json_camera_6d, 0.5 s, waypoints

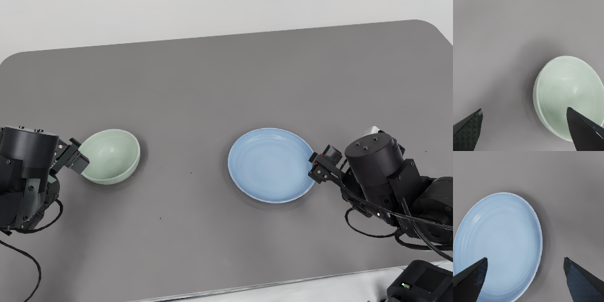R 194 44 589, -14 -14 98, 81 55 20, 68. L -302 50 561, -25 -6 97, 61 -78 11, 71. Camera 612, 0 -58 -81
{"right": {"position": [0.194, 0.044, 0.589], "rotation": [0.567, -0.823, -0.041, 0.812, 0.550, 0.196], "gripper": 0.068}, "left": {"position": [-0.302, 0.050, 0.561], "rotation": [-0.749, -0.621, -0.229, 0.614, -0.782, 0.112], "gripper": 0.071}}

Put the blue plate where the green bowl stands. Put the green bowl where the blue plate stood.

{"right": {"position": [0.173, 0.061, 0.592], "rotation": [0.779, -0.586, 0.223, 0.589, 0.806, 0.059], "gripper": 0.059}, "left": {"position": [-0.282, 0.042, 0.575], "rotation": [-0.930, -0.365, -0.037, 0.344, -0.903, 0.259], "gripper": 0.062}}
